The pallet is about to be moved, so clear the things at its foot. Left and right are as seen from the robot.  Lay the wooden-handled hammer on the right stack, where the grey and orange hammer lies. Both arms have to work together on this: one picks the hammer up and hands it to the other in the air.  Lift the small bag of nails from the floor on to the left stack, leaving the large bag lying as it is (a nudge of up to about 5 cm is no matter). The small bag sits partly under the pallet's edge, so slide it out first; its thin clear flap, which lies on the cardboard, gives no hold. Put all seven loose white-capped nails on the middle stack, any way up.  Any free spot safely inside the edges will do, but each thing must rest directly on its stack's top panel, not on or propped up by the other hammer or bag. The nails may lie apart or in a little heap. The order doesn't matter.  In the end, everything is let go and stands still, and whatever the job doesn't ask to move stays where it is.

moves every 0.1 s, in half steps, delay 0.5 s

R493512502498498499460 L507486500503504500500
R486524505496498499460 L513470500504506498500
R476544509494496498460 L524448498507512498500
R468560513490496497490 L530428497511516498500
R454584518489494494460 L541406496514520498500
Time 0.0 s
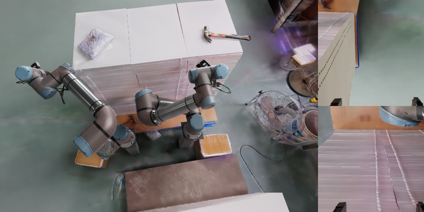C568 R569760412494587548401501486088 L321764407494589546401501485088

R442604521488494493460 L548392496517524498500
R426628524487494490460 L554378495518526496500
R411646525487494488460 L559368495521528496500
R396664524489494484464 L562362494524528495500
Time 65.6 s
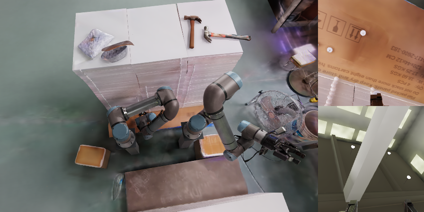C568 R668723271559453435581538545063 L459956409471589535415494447001

L501494498
L501496498
hold
hold
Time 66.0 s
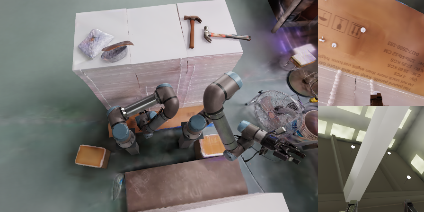C568 R668723271559453435581538545063 L460947408471589534415492448001

hold
hold
hold
L503470502
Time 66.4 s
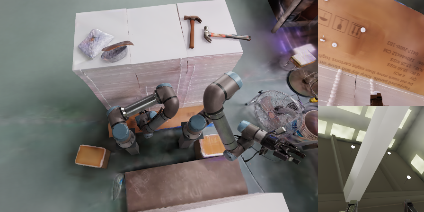C568 R668723271559453435581538545063 L460947408471589534415492448001

L508438503498500503500
L512394504
L516362505496502505500
L518332503496502505500
L519312504496504505500
L519298502496504505500
L519290502495504504500
L519286502496506502500
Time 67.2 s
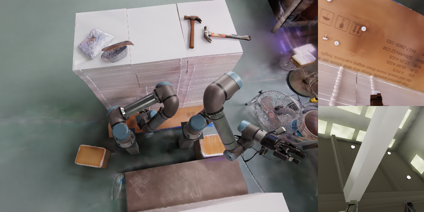C568 R668723271559453435581538545063 L461942408470589534415492448001

L516286502496506502500
L514284501499506502500
L513284500499506502500
L512284501500506500500
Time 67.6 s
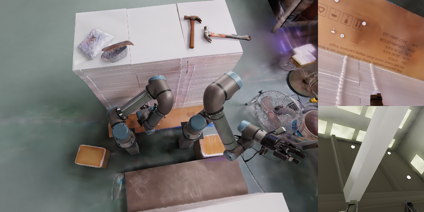C568 R668723271559453435581538545063 L464918409469589533415489449001

L512284501500508500500
L512282501498508499500
L512282501498508499500
L510280500500508497500
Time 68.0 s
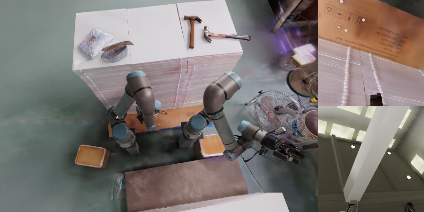C568 R668723271559453435581538545063 L466896410469589532414487451001

L508280499500508497500
L506280499501510496500
L506280499501510496500
L504280501502510497500
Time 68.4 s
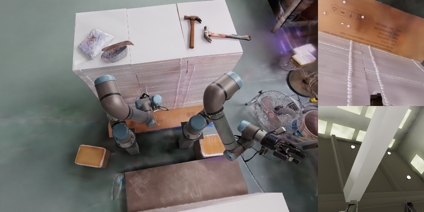C568 R668723271559453435581538545063 L468870410469589532413487453001

L504280501502510497500
L503280502502510497500
L503280502502510497500
L502280504502510497500
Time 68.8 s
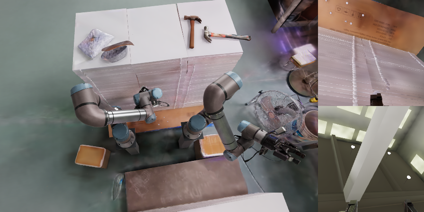C568 R668723271559453435581538545063 L470844410471590533411488456001

L501280506504510495500
L500280510504510495500
L499280514504510495500
L498280523504510495500
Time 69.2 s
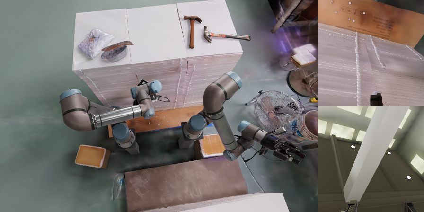C568 R668723271559453435581538545063 L471815410474590535409489460001

L497282530505510494500
L494288548505508494500
L493294562506508495500
L489316594506506495500
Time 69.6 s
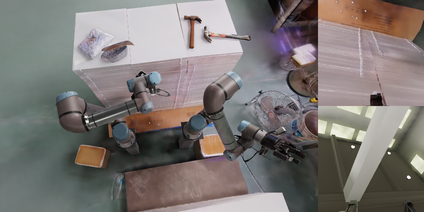C568 R668723271559453435581538545063 L471789411477590537407491464001

L485338622508506496500
L481380644508504496500
L479416660507502498500
L479454657507502498500
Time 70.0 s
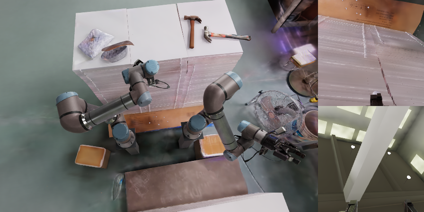C568 R668723271559453435581538545063 L471766413481590539406494467001

L479484650
L484514621504500498500
L486538592
L490548560
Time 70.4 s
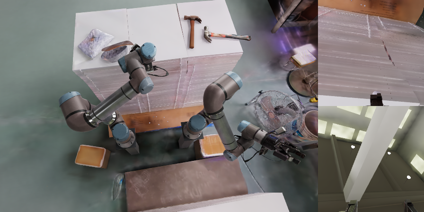C568 R668723271559453435581538545063 L470743427484589542405497470001

L492554537
L497544520
L497530510
L498518506
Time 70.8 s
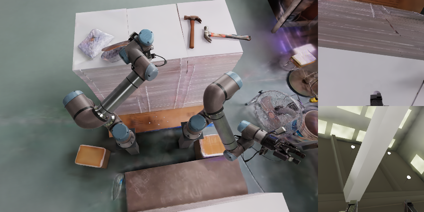C568 R668723271559453435581538545063 L468740444485588544404499471001

L499510504
L499504502
hold
hold
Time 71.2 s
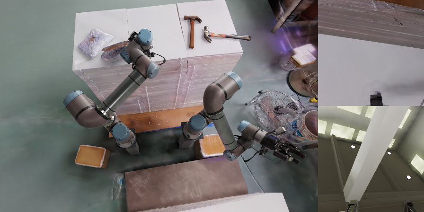C568 R668723271559453435581538545063 L467745450485588545404499470001

hold
hold
L500500500500500500514
L500500500500500500514
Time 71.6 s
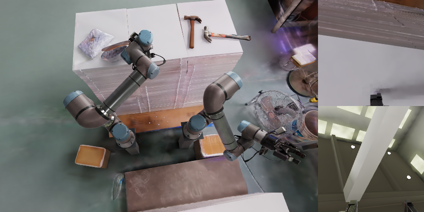C568 R668723271559453435581538545063 L467747450485588545405499470001

L500500500501500498514
L500500500501500498514
L502472494
L504446488
L511438448497504498500
L519438412494508495500
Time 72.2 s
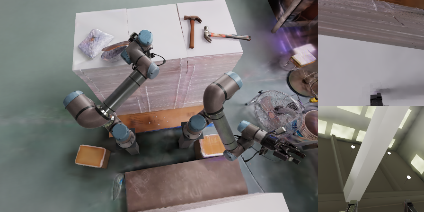C568 R668723271559453435581538545063 L467747450485588545405499470006

L527470368489510494500
L531496336488510493500
L532548329486508495500
L531592330485506496500
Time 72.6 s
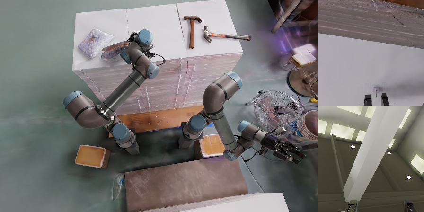C568 R668723271559453435581538545063 L467744450486588545405500470015

L527636352484502498500
L524668375483500500500
L520690400484496501500
L518704420484494501500
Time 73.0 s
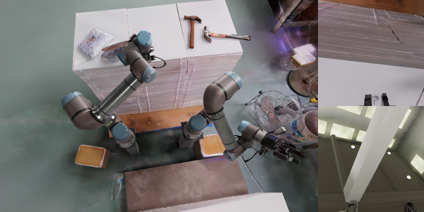C568 R668723271559453435581538545063 L470739439489590543404501473015

L515712436486492502518
L513716447486492502518
L511720456486492502518
L511722463487490500518
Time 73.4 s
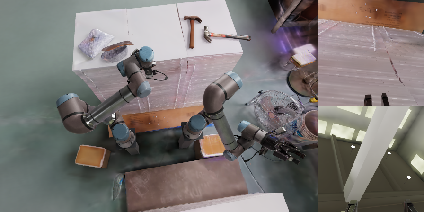C568 R668723271559453435581538545063 L473751419491592538403501475015

L510722467487490500507
L507724470489490502500
L506724472489490502500
L505724474488490503500
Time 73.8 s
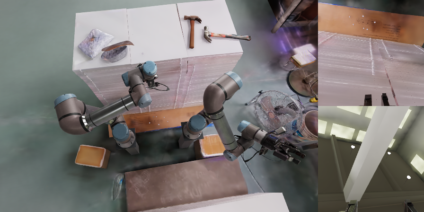C568 R668723271559453435581538545063 L476779410490595531404499472020

L504724475489490502500
L502724477489490502500
L501724478489490502500
L498724479489490502500
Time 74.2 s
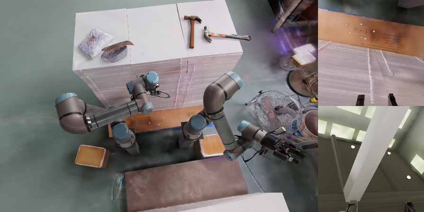C568 R668723271559453435581538545063 L477805406489596525405497468033

L498724479489488502500
L497722478490488500500
L494722478492488501500
L494722478493488500500
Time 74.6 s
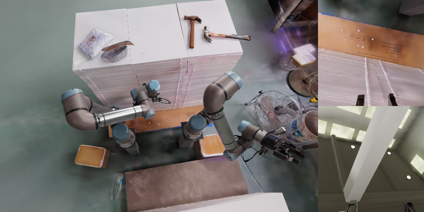C568 R668723271559453435581538545063 L478832403487597520407495465033

L491722478494490501500
L490724477494490501500
L490724477496490499500
L488724476497490500500
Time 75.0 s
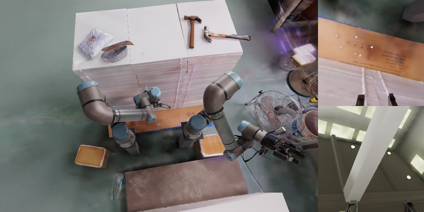C568 R668723271559453435581538545063 L479856401486598516408493461033

L487724478498490499500
L486724479500490500500
L486724482503490500500
L485726484504492498500
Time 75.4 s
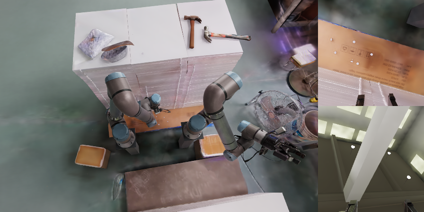C568 R668723271559453435581538545063 L478886399485598512410492457033

L482724487508492499500
L481722488511492498500
L479710494513492500500
L478700496516494499500
